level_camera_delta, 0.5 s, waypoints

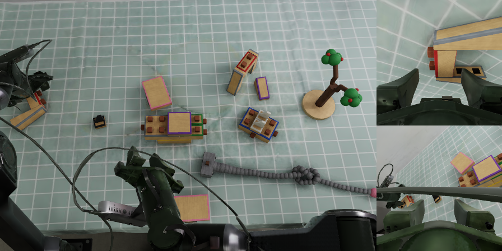R -95 634 189, -32 53 79, 77 63 -11, 46. L -457 810 439, -19 93 32, -86 1 -51, 70. Camera 856, 0 93 38, 100 0 0

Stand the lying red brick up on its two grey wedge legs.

R501500499500500500500 L498522502499501499499
